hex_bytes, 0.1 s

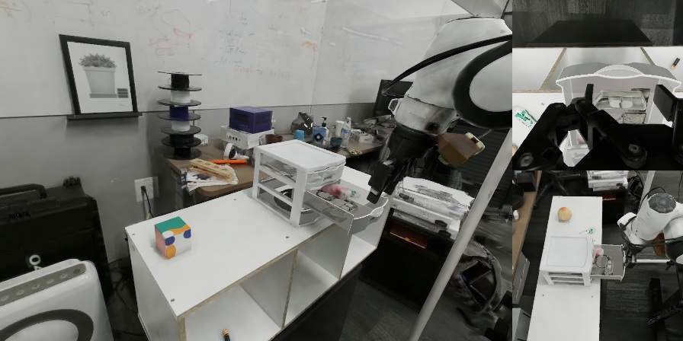R 301 250 496, -9 99 14, -77 2 -63, 70. Camera 396, 3 39 92, 100 -8 0

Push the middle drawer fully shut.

87E7F885080B7C37F3347
